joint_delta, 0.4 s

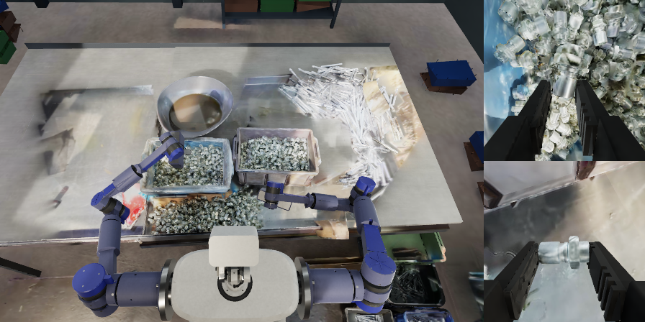R joints -30 76 12 -107 29 111 101, 450 -196 65, 51 -22 -83, -40 -92 0, 32. L joints 18 76 -29 -79 -53 97 37, 625 256 153, 31 -4 -95, -95 1 -31, 16. Camera -125 -7 1334, 52 -2 -85, -2 -100 1

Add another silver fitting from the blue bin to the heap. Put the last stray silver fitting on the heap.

R504552507514509523494468 L538464454351517550346484
